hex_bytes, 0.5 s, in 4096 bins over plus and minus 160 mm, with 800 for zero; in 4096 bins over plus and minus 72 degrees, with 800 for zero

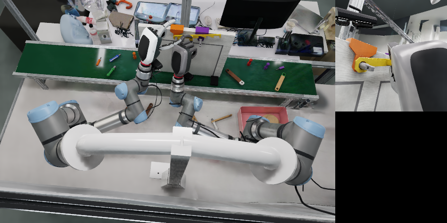R 129 1018 870, 28 -3 96, -17 -99 2, 15, tips -36 113 197, -34 144 198, -24 122 123, -46 121 109, -64 115 91. L 39 862 776, 95 -28 11, -30 -92 27, 90, tips 36 78 204, 29 183 204, 26 121 119, 47 120 105, 66 113 87. Camera 1623, 0 92 40, 100 0 0

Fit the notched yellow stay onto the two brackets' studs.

8057F980C800800800FFF800800800800800800800800800800800800800800800800800800800800800017800800800800800800800800800800800800800800800
